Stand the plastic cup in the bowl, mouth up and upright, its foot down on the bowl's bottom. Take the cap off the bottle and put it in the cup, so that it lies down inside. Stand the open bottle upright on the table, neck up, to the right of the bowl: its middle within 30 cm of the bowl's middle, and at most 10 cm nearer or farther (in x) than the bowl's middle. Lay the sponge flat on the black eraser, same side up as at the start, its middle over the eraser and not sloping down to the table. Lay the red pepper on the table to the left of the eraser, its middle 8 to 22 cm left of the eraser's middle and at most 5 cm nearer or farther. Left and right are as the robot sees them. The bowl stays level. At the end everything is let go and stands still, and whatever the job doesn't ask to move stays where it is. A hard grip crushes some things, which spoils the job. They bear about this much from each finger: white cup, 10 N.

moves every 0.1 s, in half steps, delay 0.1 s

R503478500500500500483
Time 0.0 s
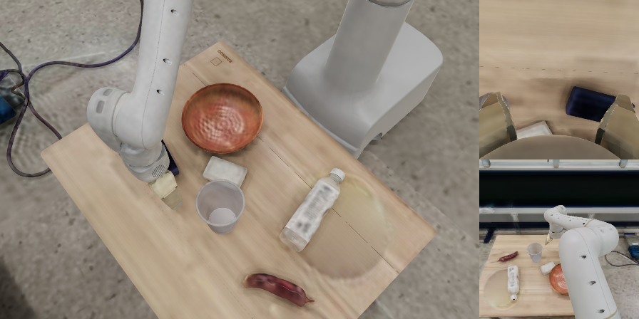C563 R451704339497600498431500572148e500594413

R505456497500500500483
R524424486498502499490
R542408478
R574406460498502499500
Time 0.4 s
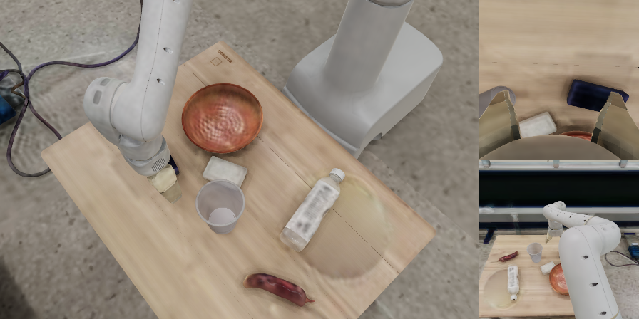C563 R454694339498600499432499573131e502590414

R599416450
R619440441497500497500
R625460440
R610492448
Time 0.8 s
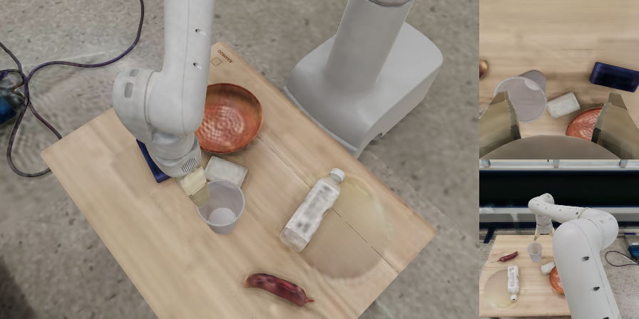C563 R473681331499600499434500575131e509580413

R593514457498498499500
R556528476
R529530487
R508520496
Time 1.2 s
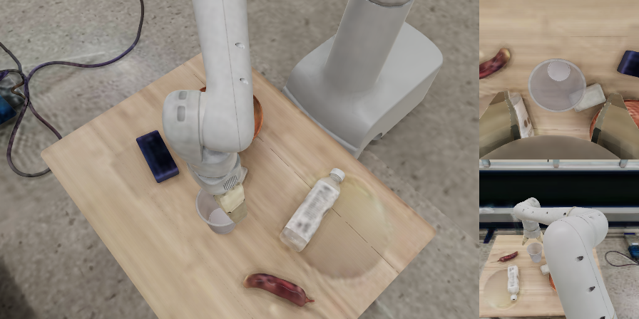C563 R488683324500600498434502575131e513577409

R507510498
R504502498
R503502497
hold
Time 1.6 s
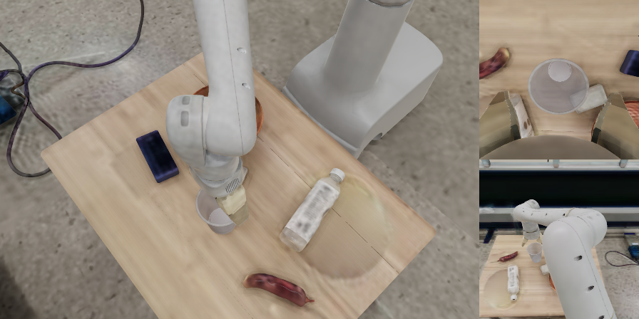C563 R488685323500600498434502575131e513578408

hold
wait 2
R500516500
R500534500
R500540503
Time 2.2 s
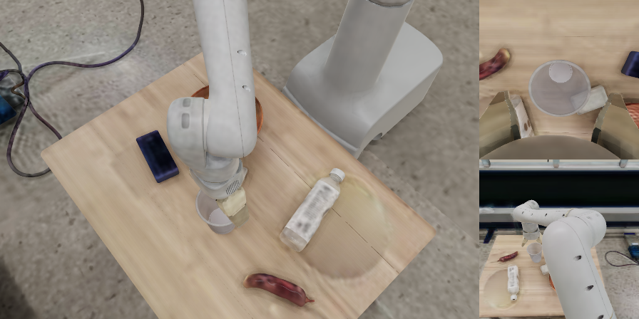C563 R489687323500600497434502575131e513579408

R499538504
R499526504
R499518504
R497508503502502501475
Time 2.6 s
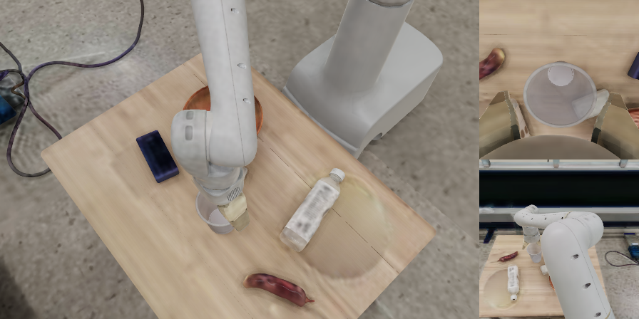C563 R489693323500600498434502575131e512581406

R497504503502502501475
R500502503501500498486
R497502503
R497502503
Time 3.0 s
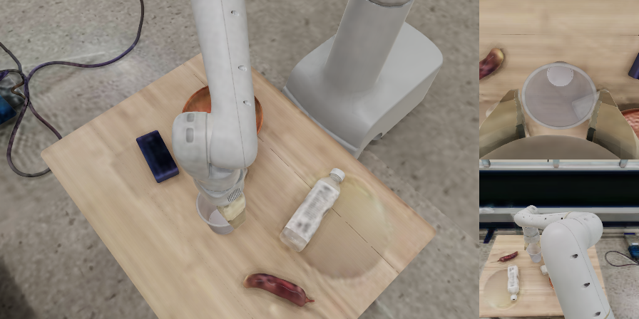C563 R489694323500600498434501575107e512582406

R497502503
R497502503
R497502503
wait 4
R499500502500500500505
R499500502500500500505
hold
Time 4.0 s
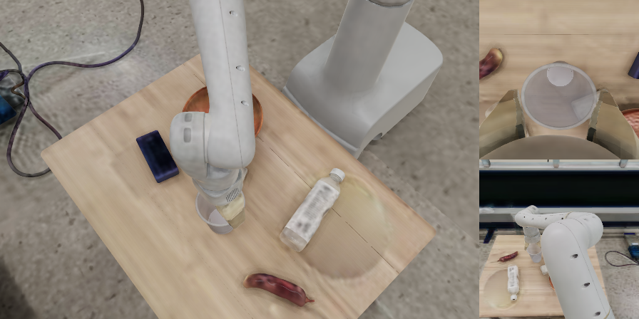C563 R488694323500600498434501575110e512582406

R503496497
R503496497
R503496497
R503496497499500502493
R503496497499500502493
R503498497500500500495
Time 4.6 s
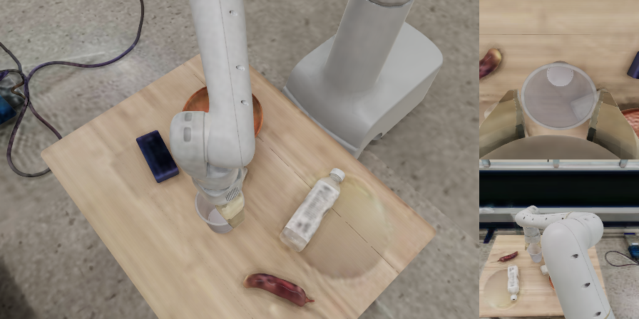C563 R488694324500600498434501575109e512582406

hold
hold
R502502501500500500506
hold
hold
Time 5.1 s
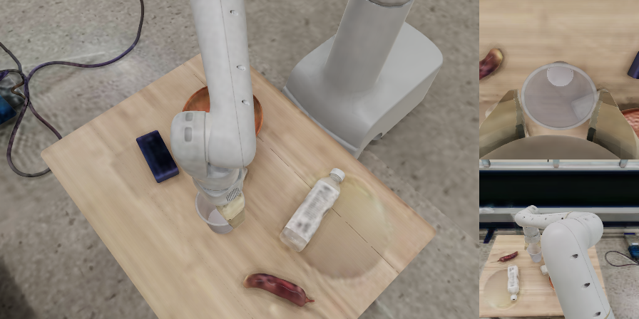C563 R489694323500600498434501575108e512582406

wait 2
R500476500
R500452500
R498432496
R498430496
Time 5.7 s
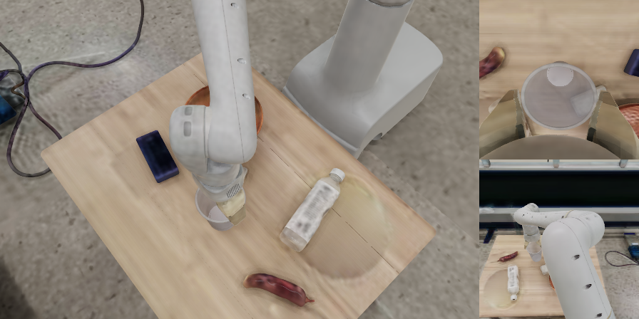C563 R489689324500600499434501575108e513580407

R497456497
R497482497
hold
hold
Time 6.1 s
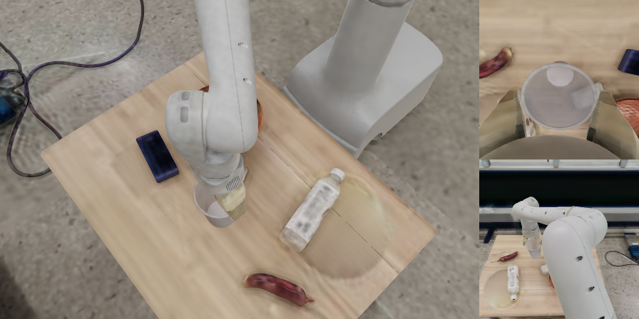C563 R489682323500600498434501575108e514576409

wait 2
R500486516
R500476534
R498472568
R497476594
R493480621
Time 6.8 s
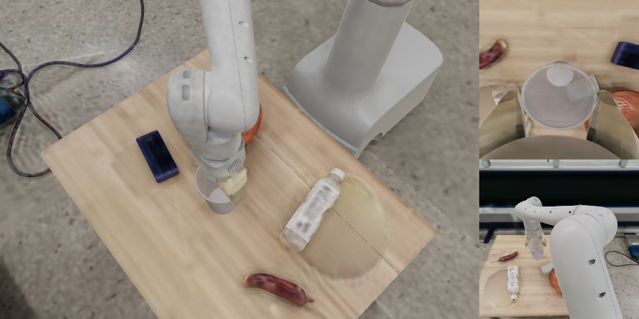C563 R489678332500600498434501575108e514571417

R493482634
R492488641
R492492641
R493498640
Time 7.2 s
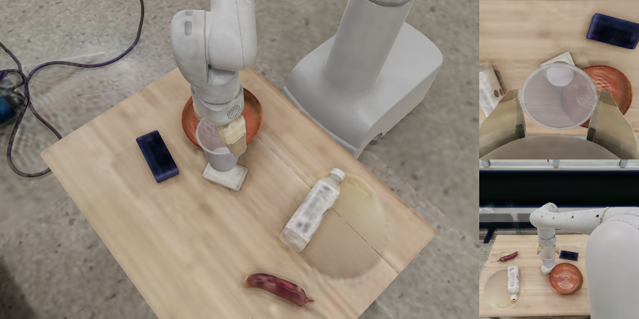C563 R489676358500600498434501575108e514562439

R493502637
R495510616
R496514598
R500518562
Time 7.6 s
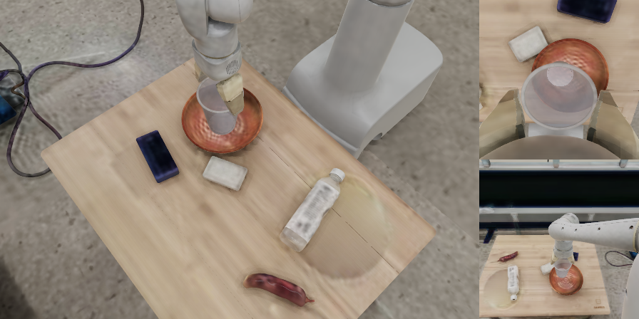C563 R488678383500600498434501575108e517556457

R499520538
R501514514
R499506507
hold
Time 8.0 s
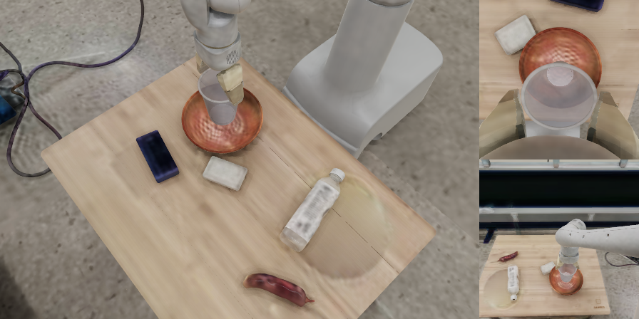C563 R488680389500600498434501575108e517555462

hold
R500522500
R500542500
R502550504
R503546503
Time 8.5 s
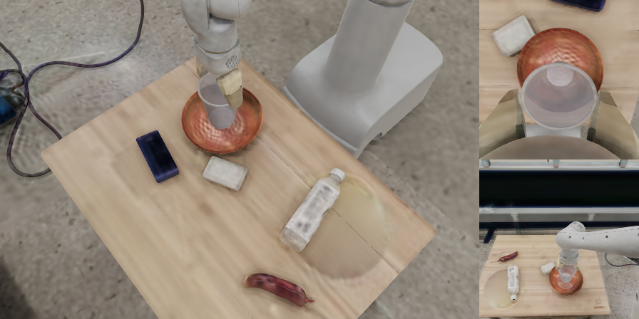C563 R488685389499600498434502575108e516556461

R503532503
R503522503
R499512502500500500523
R499508502500500500522
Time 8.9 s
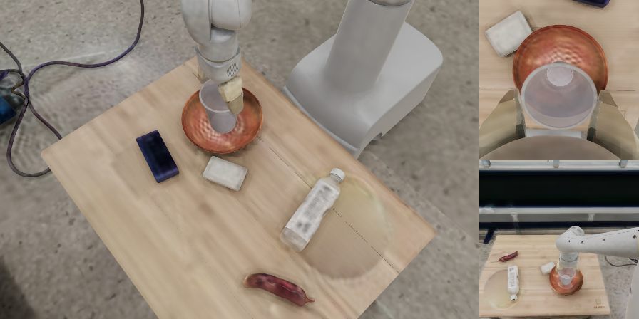C563 R488690389500600498434502575112e514558458

R500504503500500500514
R500504503
R500504503
hold
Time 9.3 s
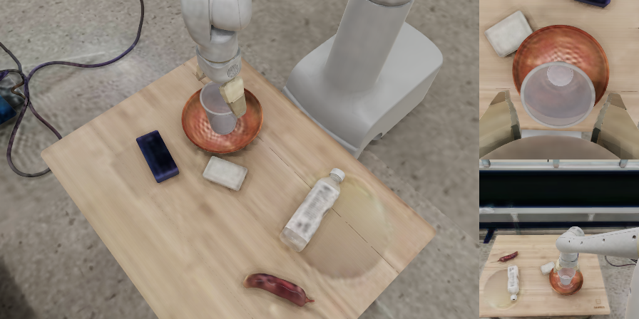C563 R488691389500600498434502575130e514558458

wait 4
R500480497
R501460496
R505434473500512500500
R507422454500524500500
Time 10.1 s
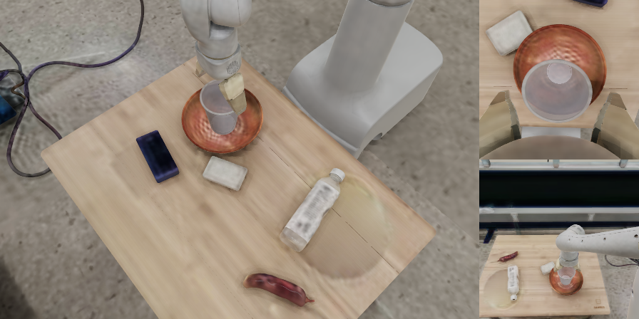C563 R489686389500600499436501577130e515557458

R515432419499540502460
R520448397499554502460
R529486384497556500462
R529518384499556502481
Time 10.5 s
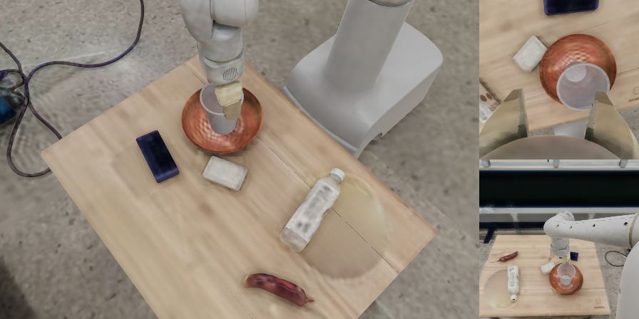C563 R491675374499600498466501594091e517556451

R526556400500556500493
R523576410500554500500
R517594439503554500500
R515602453501552498500
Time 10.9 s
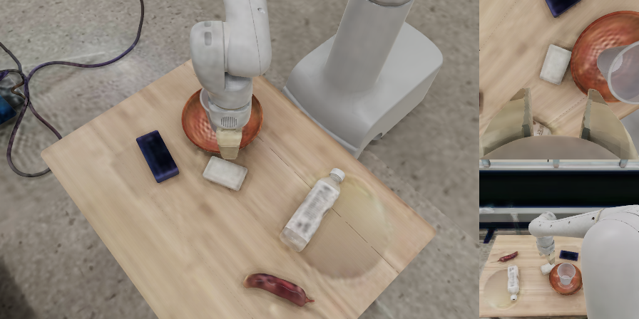C563 R495686355498600498510502600079e515562433

R510592475501542498500
R507580488503534500500
R504556495503518500500
R504540498
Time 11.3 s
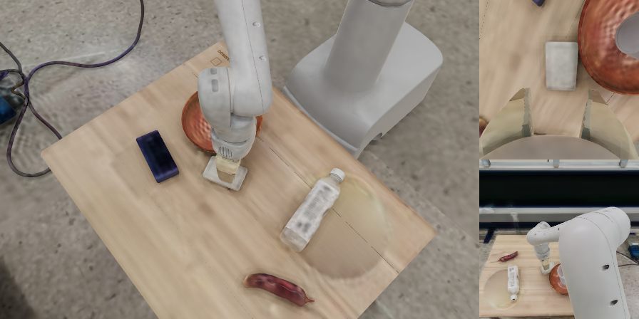C563 R496703350498600499538502592079e514569421

R500518500
R500506500
hold
hold
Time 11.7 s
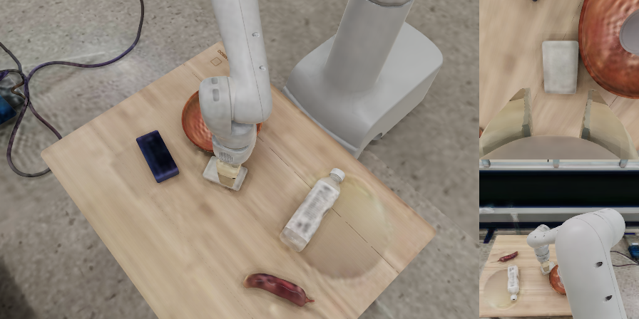C563 R497706351498600500539501592079e513571418

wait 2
R504518495
R508536494
R510548498
R507552501
R503546503
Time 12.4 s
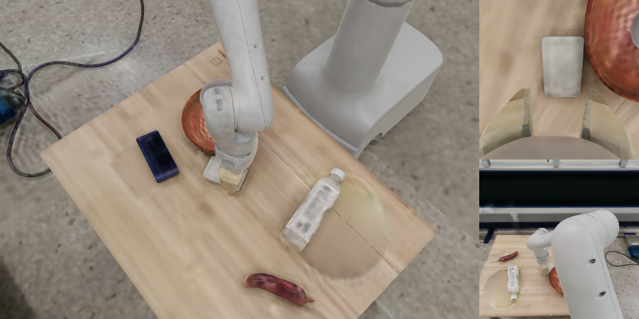C563 R498713349498600499539502592079e512574414

R503538503
R500524503
R502516501
R500506500500500500464
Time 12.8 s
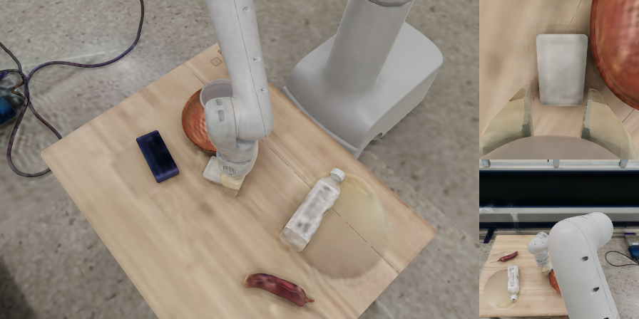C563 R498720349498600500539501592079e512578411

R500502500500500500464
R500500500500500500477
R500500500500500500490
R500500500500500500490
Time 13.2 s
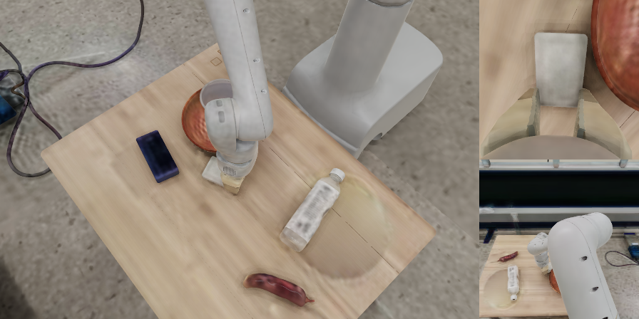C563 R498720349498600500539501592053e512578411

R500500500500500500490
R494482492
R489464485
R468438479499508502490
R453420479499516502490
R421416492497532500490
